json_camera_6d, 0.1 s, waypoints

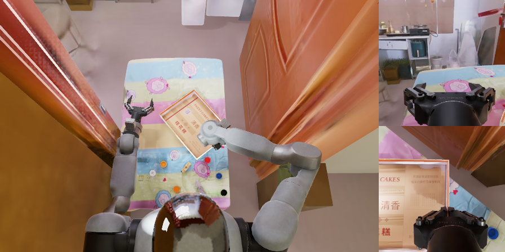R 122 94 1427, 12 25 96, 63 73 -27, 3. L -238 -150 1461, 11 -80 59, 99 13 -2, 102. Camera 1418, 2 -35 -94
{"right": {"position": [0.122, 0.094, 1.427], "rotation": [0.771, -0.634, 0.066, 0.625, 0.732, -0.270], "gripper": 0.003}, "left": {"position": [-0.238, -0.150, 1.461], "rotation": [0.057, -0.586, -0.808, 0.992, 0.126, -0.021], "gripper": 0.102}}

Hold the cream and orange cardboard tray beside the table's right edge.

{"right": {"position": [0.122, 0.087, 1.421], "rotation": [0.763, -0.643, 0.066, 0.636, 0.727, -0.261], "gripper": 0.000}, "left": {"position": [-0.238, -0.150, 1.461], "rotation": [0.057, -0.586, -0.808, 0.992, 0.126, -0.021], "gripper": 0.102}}
